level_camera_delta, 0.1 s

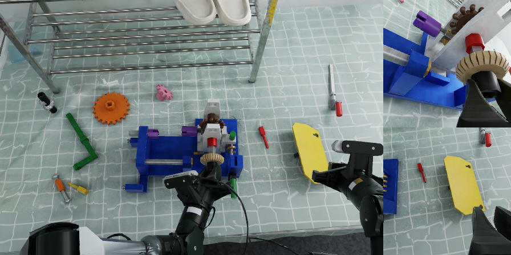R 321 693 228, 10 79 60, 99 -3 -12, 18. L 45 774 247, 31 39 87, 81 -59 -2, 26. Camera 899, -1 90 43, 100 1 0

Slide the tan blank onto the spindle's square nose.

R500500500500500500499 L501500506500500500499
